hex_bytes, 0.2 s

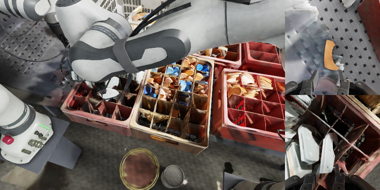R -165 531 363, 0 100 -1, 39 -1 -92, 32. L -395 593 668, 0 100 0, 73 0 -68, 44. Camera 718, 0 85 53, 100 0 0

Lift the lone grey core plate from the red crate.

80581984A800800800A368008008008008008007F5
